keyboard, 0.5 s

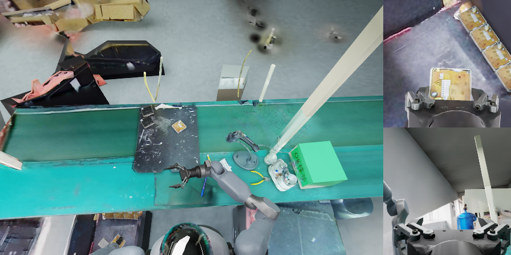R -149 1091 293, -92 -29 -26, -30 12 95, 102. L -531 1614 -18, -20 97 16, 58 -1 81, 80. Camera 1329, -1 88 48, 100 1 0

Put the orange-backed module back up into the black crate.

L> f71 s3 x13
